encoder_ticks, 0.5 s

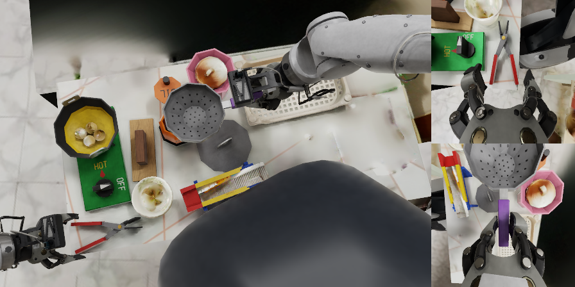R joints -139 41 118 -106 -12 -26 13, 402 -175 168, 13 54 -83, 97 -22 1, 24. L joints 7 -29 36 -69 88 -38 58, 307 318 58, -16 -73 -66, -98 22 -1, 83. Camera 181 19 1011, 19 -9 -98, -44 -90 0
462,2511,3393,846,1911,1747,2192,24,2130,1715,2461,1267,3051,1614,2705,83

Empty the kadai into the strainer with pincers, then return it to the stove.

393,2594,3460,932,1939,1717,2196,0,2117,1711,2478,1267,3044,1618,2705,84
